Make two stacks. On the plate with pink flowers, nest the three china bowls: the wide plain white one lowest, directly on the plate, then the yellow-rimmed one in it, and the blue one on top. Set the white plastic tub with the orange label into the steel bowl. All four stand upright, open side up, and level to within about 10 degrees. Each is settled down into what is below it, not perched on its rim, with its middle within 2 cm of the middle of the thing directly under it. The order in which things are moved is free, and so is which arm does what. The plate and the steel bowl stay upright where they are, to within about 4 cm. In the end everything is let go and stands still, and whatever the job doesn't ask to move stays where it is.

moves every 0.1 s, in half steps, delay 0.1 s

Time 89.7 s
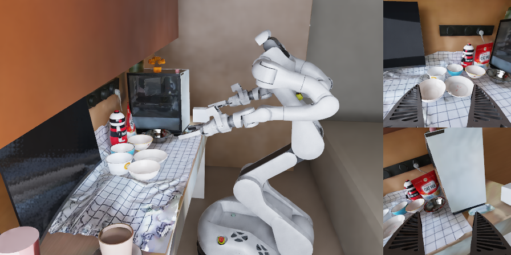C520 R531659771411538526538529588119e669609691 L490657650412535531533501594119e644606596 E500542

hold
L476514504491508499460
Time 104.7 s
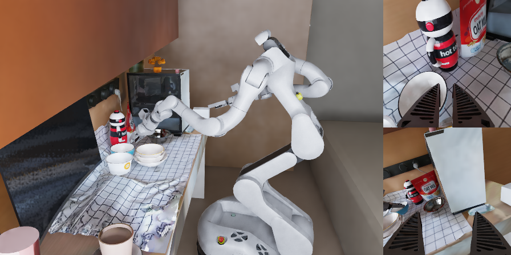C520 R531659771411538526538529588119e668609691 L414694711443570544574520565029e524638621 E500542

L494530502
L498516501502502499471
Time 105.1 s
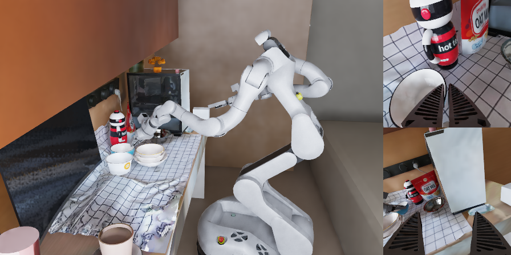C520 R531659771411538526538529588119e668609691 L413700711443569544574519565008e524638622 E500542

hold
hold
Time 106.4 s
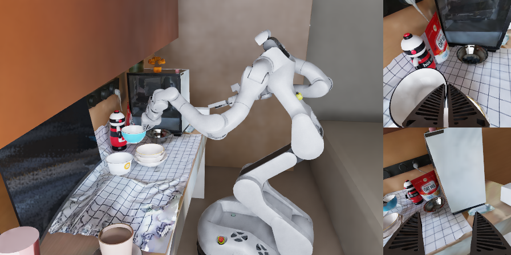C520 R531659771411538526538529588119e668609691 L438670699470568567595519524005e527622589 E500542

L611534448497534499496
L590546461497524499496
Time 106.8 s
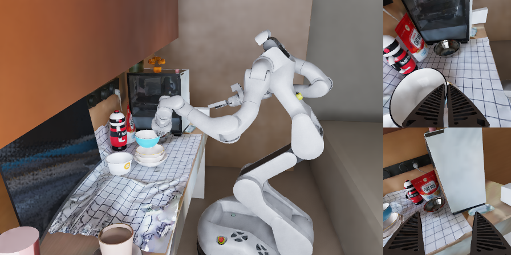C520 R531659771411538526538529588119e668609691 L457676689484569571598520503005e538619578 E500542

L505498503e497486492
hold
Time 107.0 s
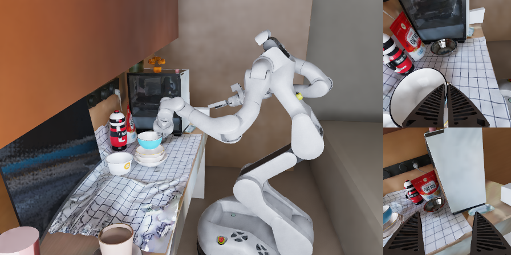C520 R531659771411538526538529588119e668609691 L459677689485569571598518503005e539618577 E500542

L499496503
L499496504
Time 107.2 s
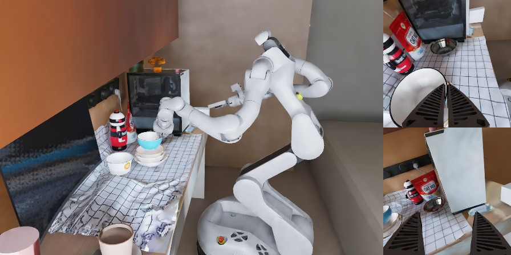C520 R531659771411538526538529588119e668609691 L459677689485569571598519502005e539617576 E500542

L499496503
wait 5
L501530497
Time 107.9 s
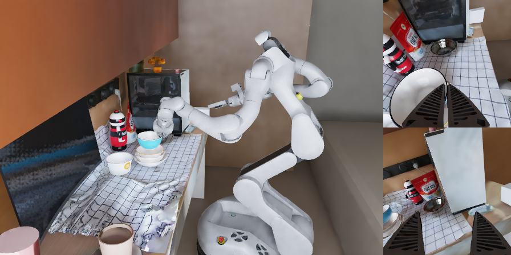C520 R531659771411538526538529588119e668609691 L459676689485569571598519502005e539617576 E500542

L501560496
L502574493
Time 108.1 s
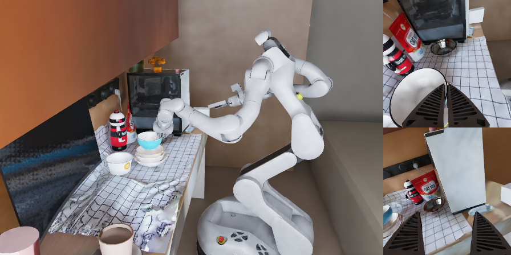C520 R531659771411538526538529588119e668609691 L459679689485569571598520502005e539618577 E500542

L501570496
L501550496
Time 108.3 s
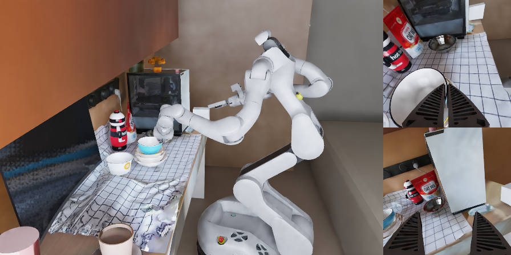C520 R531659771411538526538529588119e668609691 L459686689485569571598519502005e540620577 E500542

L501534496e498500501
L496518495498500501520e494494500
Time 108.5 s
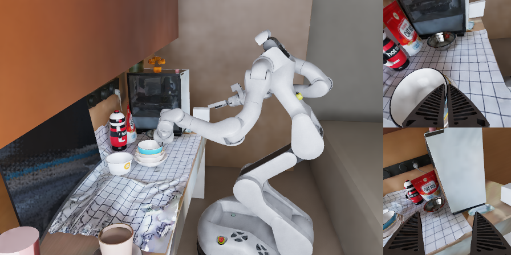C520 R531659771411538526538529588119e668609691 L459691689485569571598519502005e540621578 E500542

L492506494498500501520
L491492497500500500515
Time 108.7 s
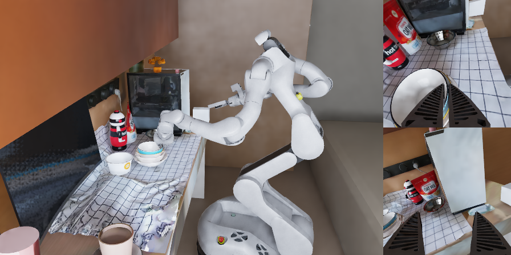C520 R531659771411538526538529588119e668609691 L459692689485569571598520502015e540621578 E500542

L495486497
L500462494499500498511
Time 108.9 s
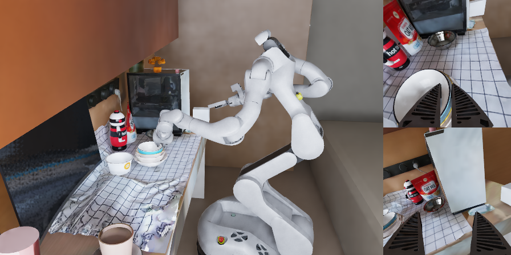C520 R531659771411538526538529588119e668609691 L458691689485569571598520502023e539620578 E500542

L505442490497500499511
L474456466493498498506
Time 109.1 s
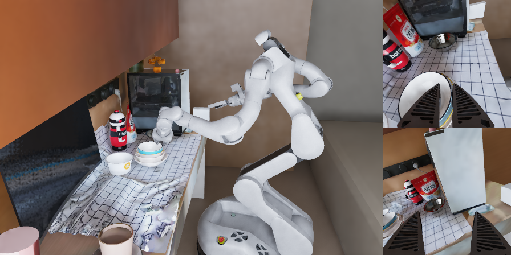C520 R531659771411538526538529588119e668609691 L458686689485568571598520502031e538619577 E500542

L446476444489498497500
L416484425482496497500e447440505
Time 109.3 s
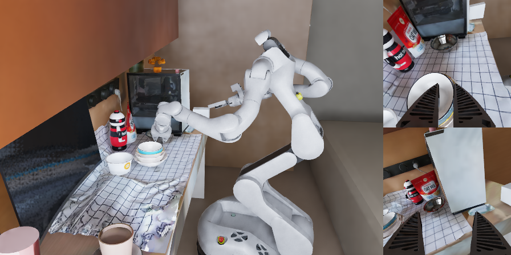C520 R531659771411538526538529588119e668609691 L455682685486570569598519501033e536615577 E500542

L399486413477494499500e435430513
L384482406475492502500
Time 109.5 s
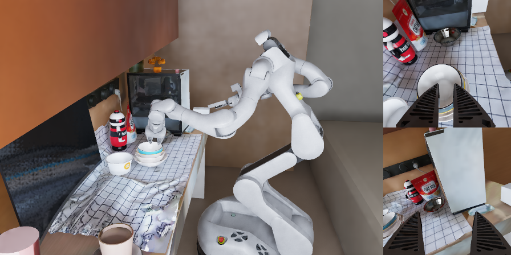C520 R531659771411538526538529588119e668609691 L448682678487575564599517501033e531610578 E500542

L383488408475494502500
L403498429482496502500
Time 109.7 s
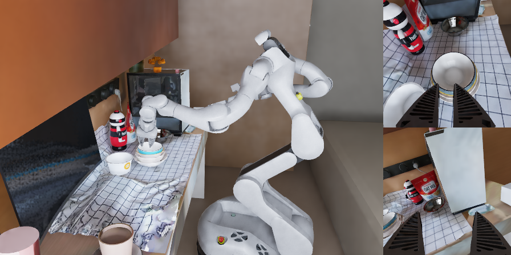C520 R531659771411538526538529588119e668609691 L437683668486581556599517501033e525605580 E500542

L422502448491496503500e456464527
L461504473e477472512
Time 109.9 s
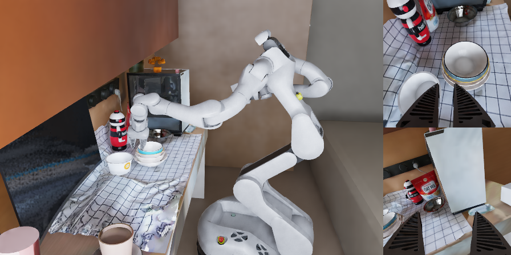C520 R531659771411538526538529588119e668609691 L429684662485584552599517501033e519602584 E500542

L476488485
L494496496
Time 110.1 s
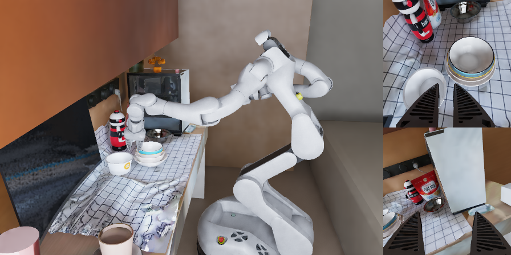C520 R531659771411538526538529588119e668609691 L425684660484585551598518501033e517600585 E500542

L501504496
L501504496
